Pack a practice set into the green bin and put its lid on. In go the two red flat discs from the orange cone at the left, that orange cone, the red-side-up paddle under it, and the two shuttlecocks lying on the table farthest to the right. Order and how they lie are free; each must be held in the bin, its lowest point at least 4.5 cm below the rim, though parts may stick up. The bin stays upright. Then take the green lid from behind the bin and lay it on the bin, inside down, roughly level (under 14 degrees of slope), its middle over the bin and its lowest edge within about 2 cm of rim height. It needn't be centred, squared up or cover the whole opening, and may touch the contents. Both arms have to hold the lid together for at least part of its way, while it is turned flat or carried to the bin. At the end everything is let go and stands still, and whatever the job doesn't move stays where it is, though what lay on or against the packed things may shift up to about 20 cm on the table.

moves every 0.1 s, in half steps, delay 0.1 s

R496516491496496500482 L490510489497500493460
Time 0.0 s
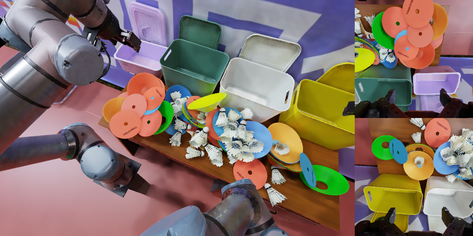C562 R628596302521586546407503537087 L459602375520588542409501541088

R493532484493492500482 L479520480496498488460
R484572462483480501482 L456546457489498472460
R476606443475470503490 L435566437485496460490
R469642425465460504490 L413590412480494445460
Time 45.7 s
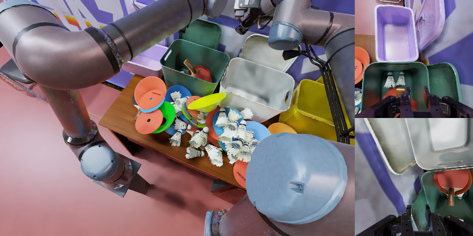C562 R566606414485580558440540430029 L511619434499596528545475586029

R381540645508462465500 L495452623515520411500
R404536615505470473500 L504474601513516428500
R426532591504476479500 L508490582510512445500
R450524559501484487500 L506496555508508465500
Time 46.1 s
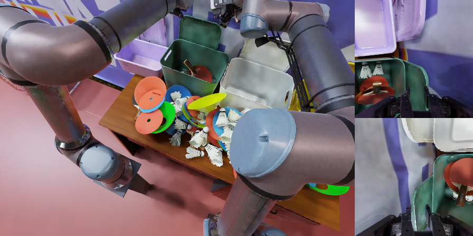C562 R552610432488580559459550424029 L510612449537587532539454580029

R471516536501490491500 L503498533504506479500
R484510518500496496500 L501500517502504489500
R492508509 L499500509
R497506505 L500500504
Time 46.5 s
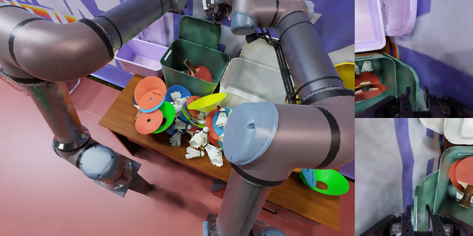C562 R547612437489580559465552422029 L511612454548582533535448578029

R498504503
R501504503
hold
hold
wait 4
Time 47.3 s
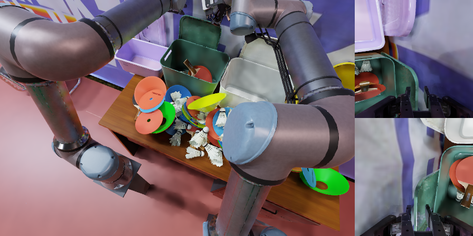C562 R547612438489580559465552422029 L511612454548581533535448578029

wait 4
R499512509 L508514502
R500524516 L516526508
R498542529 L529546513
R497556540 L541562518
R496558542 L542564519
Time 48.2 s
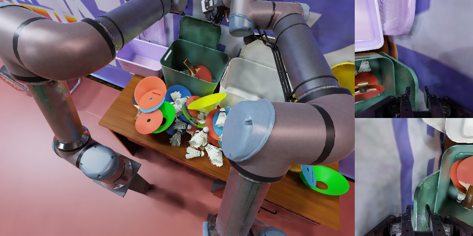C562 R547615440489580559465552422029 L512614455548581533535448578029

R494556541 L540564520
R492548535 L536556517
R492542533 L530550516
R494530525 L522536511
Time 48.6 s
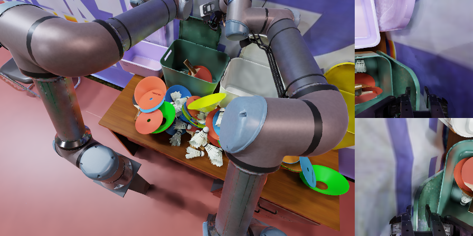C562 R546622444489580559465552422029 L517621458548581533535448578029

R495518516 L515526507
R496510510500498500471 L508516502500498500471
R497502505500498500471 L504510500500498500471
R498500503500498500471 L503506499500498500471
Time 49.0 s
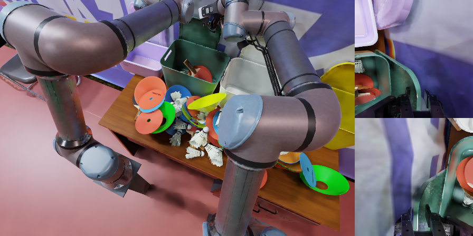C562 R546625447489580559465552422029 L519624459548581533535448578029

L501504498
R498498499500500500479 L500504500500500500481
R498500499500500500488 L500504500500500500488
R498500499500500500488 L501504498500500500488
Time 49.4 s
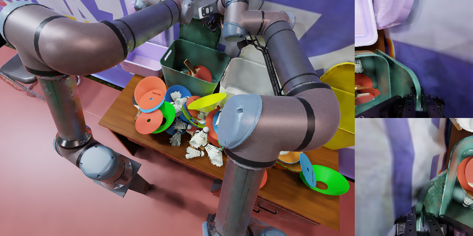C562 R546625447489580559465552422011 L519625459548581533534447578012

R498500499500500500488 L501504498500500500488
L501504498
L501504498
L501504498
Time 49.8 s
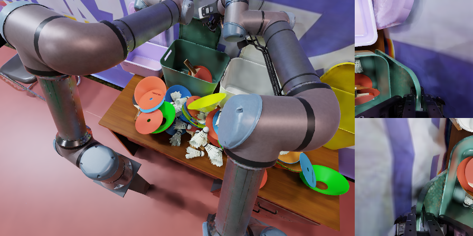C562 R546625447489580559465552422011 L519625459549581534534447578012

L501504498
L501504498
L501504498
L501504498
L501504498
L501504498
L501504498
L501504498
L501504498
L501504498
L501504498
L501504498
L501504498
L501504498
R497490498 L499494497
R498480496 L499484495
R495458492 L498462492
R495438490 L496442491
R493410489503500499490 L496414488
R492388486505500499490 L494392487504502498490
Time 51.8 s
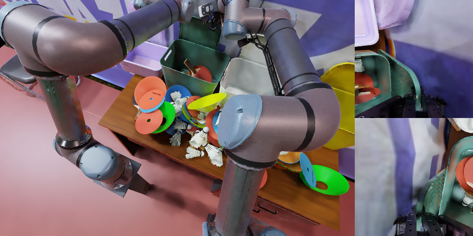C562 R546623446489581558465551422010 L519622458548581533534448578011

R492376486505500499490 L495380485
R492368486507500497490 L495374485
R494366487505500499490 L497370486504500498490
R495366490 L497370489
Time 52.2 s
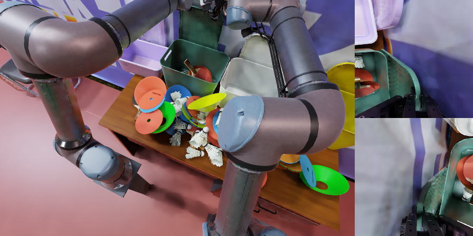C562 R545610445489580559466553422010 L518609457549581534534447577010

R496366491505500499490 L496370491
R495366492 L498370492504500498490
R495374492 L497378493
R497380493 L497382493
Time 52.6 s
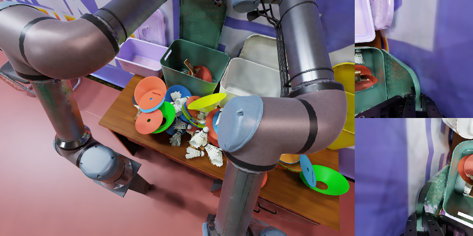C562 R545594444490579561466555423009 L518594456549580535534445577010

R497386493 L497388493
R497392493503500499490 L499396495
R498408496 L499410495503500499490
R498420496 L499422495
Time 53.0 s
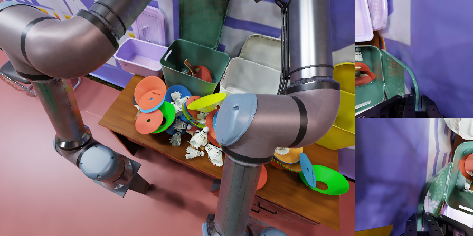C562 R544581444490578561466555424009 L518580456550579536533445576010

R498442496 L500446496
R498462496 L499466497
R498478496 L501480498
R499488497 L501490498
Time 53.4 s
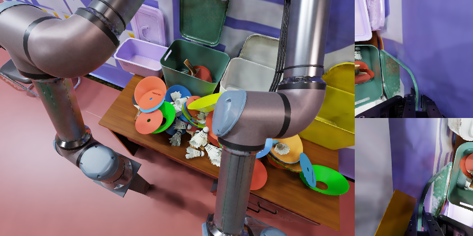C562 R544573443490578562466556424009 L517573455550578537533444576010

R499494497 L501496498
R498496499
hold
hold
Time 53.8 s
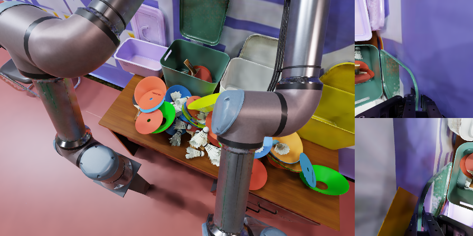C562 R544572443490578562466556424009 L517572455550578537533444576010

hold
hold
hold
hold
hold
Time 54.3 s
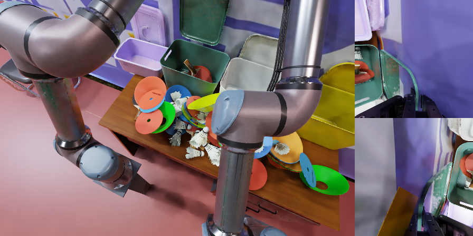C562 R544572443490578562466556424009 L518572455550578537533444576010

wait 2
R492498483508498495490 L493500484507502497490
R484498469514498492490 L487500468513502494490
R470502435529500487490 L471504436526502488490
R456506403539500482490 L459506407538502484490
R447518376548500480490 L449516384546500479490
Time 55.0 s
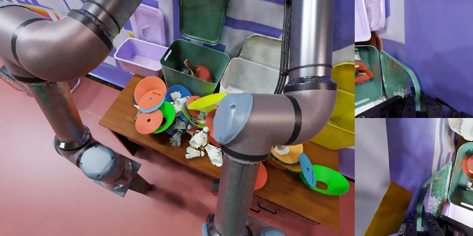C562 R543572441492575565468560427009 L516572452552575541532439573011

R438528359553500479490 L444526369551500477490
R435542350554500477490 L441538363552500476490
R433550349555498475490 L438546359555500475490
R435560353554498477490 L439556362554502477490
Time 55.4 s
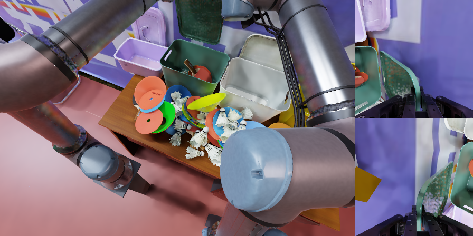C562 R536574427499560580474577441010 L509575438557561555526423559011

R438568359554498477490 L442564366552502476490
R442574368551500477490 L443570374551502477490
R446578378550500479490 L448576382550502476490
R451580388548500480490 L452578391546500479490
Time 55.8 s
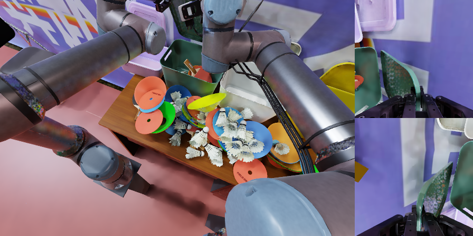C562 R529582411503541591483590460010 L502582423563542566518410540011

R455582397544500482490 L456580400543500479490
R460584408533500485490 L461584410534500483490
R464588417523500489490 L463588419525500490490
R468594426510500495490 L468592426510500495490
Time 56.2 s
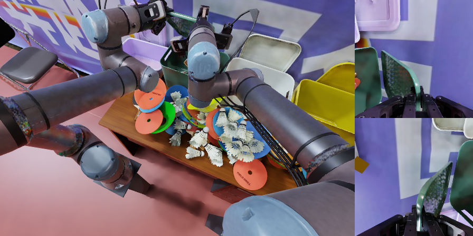C562 R523592399506523597490597477009 L497592411565524572510403523010

R471598433500498500490 L471594433500500500490
R473600437491498504490 L473598437491502504490
R475604440484500507490 L474600439484502507490
R476606443479500508490 L474602442480502509490
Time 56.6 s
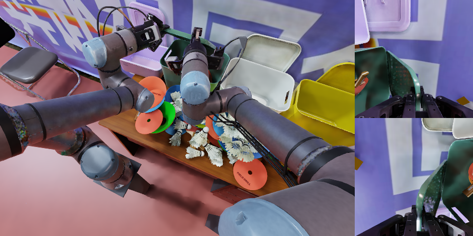C562 R519602390506521598491597480011 L493603402566522572509403521012

R478606444478500510488 L475602445479500508488
R480608448476500509488 L477604449478500510487
R482610449476500509486 L478606451478500510486
R484610453478500510486 L479608454478500510490
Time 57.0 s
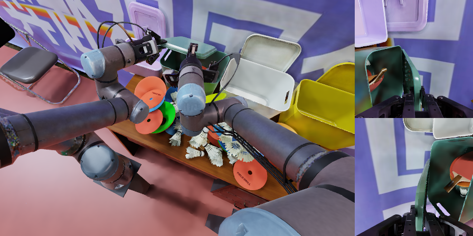C562 R516615384505529596487595472015 L490615396565530570513405529015

R485612456479500508485 L481610458480500509484
R488610462480500509484 L482608463480500509484
R489608468481500507483 L484606469483500508483
R492604474481502507482 L485602474483500508490
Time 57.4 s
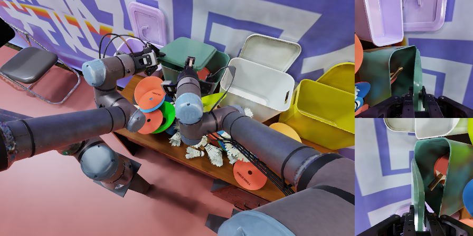C562 R514627379503537593484592464018 L488627391564538567516408536019

R493602477482502506481 L488600478483500508481
R495596481482502506480 L490594482484500507480
R498592485485500505478 L491588485484498507478
R498582487485500505477 L493580489487498506477
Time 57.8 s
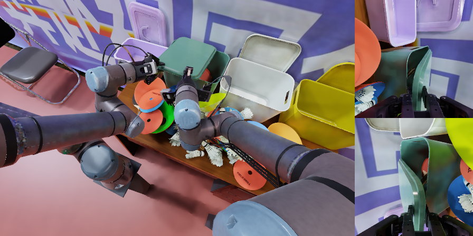C562 R513638376502544590481589458023 L487638388563544564519411542024

R501574491488500504476 L494572491487498506476
R502554492491500504475 L497552493491500504475
R503538495495500501475 L496536495493500503475
R505524496 L498522496
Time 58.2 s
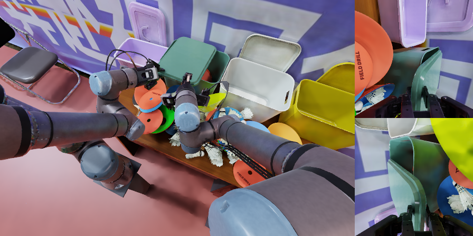C562 R512646375501548588479586454026 L487646387561548562521414546026

R504516498 L497514498
R504512498 L497508498
R504508498 L497506498
R504508498 L498506499
